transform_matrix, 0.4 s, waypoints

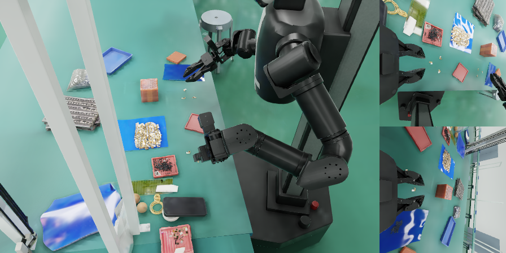R 406 -232 77, 75 41 -51, 50 -87 4, 31. L 247 251 81, 24 -47 -85, -88 -47 0, 33. Camera 159 1028 1083, 12 -68 -73, -98 -18 0
right matrix: 0.426 0.500 0.754 0.406 0.289 -0.865 0.409 -0.232 0.857 0.044 -0.513 0.077; gripper: 0.031
left matrix: 0.397 -0.885 0.244 0.247 -0.751 -0.466 -0.467 0.251 0.527 0.002 -0.850 0.081; gripper: 0.033

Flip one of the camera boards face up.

right matrix: 0.411 0.434 0.802 0.406 0.201 -0.901 0.384 -0.230 0.889 0.003 -0.458 0.021
left matrix: 0.397 -0.885 0.245 0.248 -0.751 -0.467 -0.467 0.251 0.527 0.002 -0.850 0.081; gripper: 0.031
